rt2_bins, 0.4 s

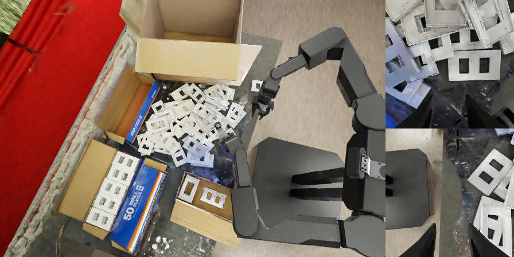R 345 -225 134, 5 57 -82, 100 -10 -1, 36. L 485 -56 118, 20 -20 -96, -75 -66 -2, 37. Camera 554 203 1263, 7 -25 -97, -97 -25 -1

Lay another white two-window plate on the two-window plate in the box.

0 128 128 128 128 128 128 165 122 109 110 127 127 138 156
